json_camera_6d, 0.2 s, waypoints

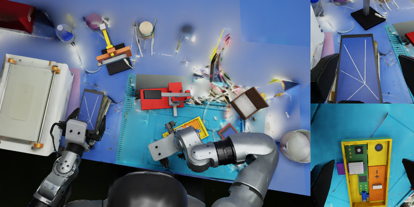R 58 113 822, -14 16 98, -37 -92 10, 81. L -186 33 783, 24 -78 58, 96 28 -1, 75. Camera 873, 1 -14 -99
{"right": {"position": [0.058, 0.113, 0.822], "rotation": [-0.918, 0.351, -0.184, -0.372, -0.923, 0.096], "gripper": 0.081}, "left": {"position": [-0.186, 0.033, 0.783], "rotation": [0.152, -0.557, -0.817, 0.960, 0.280, -0.012], "gripper": 0.075}}

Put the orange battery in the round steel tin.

{"right": {"position": [0.064, 0.111, 0.818], "rotation": [-0.935, 0.293, -0.199, -0.313, -0.946, 0.082], "gripper": 0.082}, "left": {"position": [-0.169, 0.034, 0.777], "rotation": [0.186, -0.517, -0.835, 0.939, 0.343, -0.004], "gripper": 0.076}}
